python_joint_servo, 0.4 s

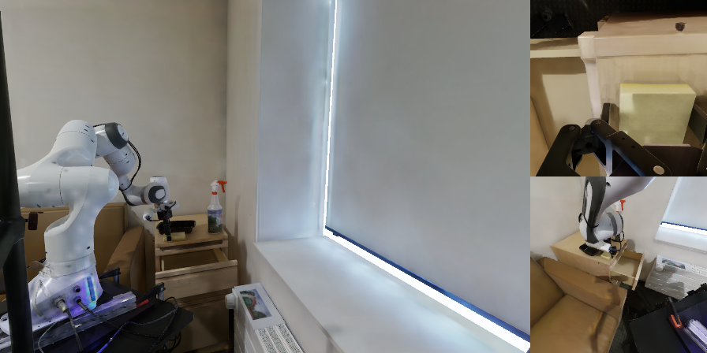R joints 52 55 -27 -95 26 146 55, 615 289 5, 11 -10 -99, 68 73 0, 82. Camera -379 -821 531, 88 46 -12, 47 -88 2
arm.servo_j([0.908, 0.954, -0.469, -1.665, 0.449, 2.554, 0.967])
arm.gripper.move(0.082)

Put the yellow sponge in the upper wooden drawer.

arm.servo_j([0.911, 0.941, -0.470, -1.680, 0.447, 2.551, 0.966])
